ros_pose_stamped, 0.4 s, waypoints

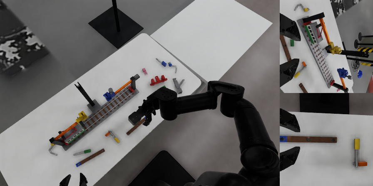R 413 -169 55, 3 27 -96, 100 -4 2, 35. L 394 227 270, 67 -49 -56, -59 -81 1, 38. Camera 242 6 1053, 28 -27 -92, -69 -72 0
right_pose: {position: {x: 0.4132, y: -0.1688, z: 0.0552}, orientation: {x: -0.712, y: -0.689, z: -0.105, w: 0.087}}
right_gripper: {position: 0.0349}
left_pose: {position: {x: 0.3942, y: 0.2274, z: 0.2698}, orientation: {x: 0.841, y: -0.272, z: 0.444, w: 0.146}}
left_gripper: {position: 0.0381}

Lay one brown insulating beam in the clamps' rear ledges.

right_pose: {position: {x: 0.4141, y: -0.1615, z: 0.0127}, orientation: {x: -0.717, y: -0.684, z: -0.105, w: 0.090}}
right_gripper: {position: 0.0359}
left_pose: {position: {x: 0.3944, y: 0.2273, z: 0.2700}, orientation: {x: 0.841, y: -0.271, z: 0.444, w: 0.146}}
left_gripper: {position: 0.0382}
